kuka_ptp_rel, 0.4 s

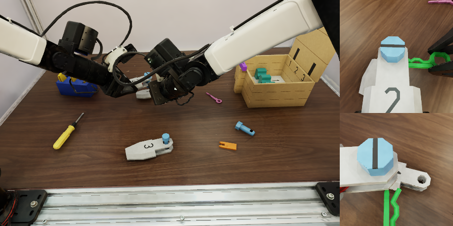R joints 61 124 83 -7 23 26, 323 49 60, 65 36 -67, 46 -89 -3, 22. L joints -30 94 47 3 20 20, 335 141 89, 41 -65 -64, -85 -53 -2, 49. Camera -215 10 454, 75 1 -66, -1 -100 -3

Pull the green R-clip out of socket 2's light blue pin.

R: PTP_REL {A1 -0.57, A2 1.75, A3 2.12, A4 0.69, A5 -1.12, A6 -1.02}
R: GRIP(17.7)
L: PTP_REL {A1 0.70, A2 0.20, A3 0.15, A4 -0.04, A5 0.73, A6 0.51}
L: GRIP(5.4)
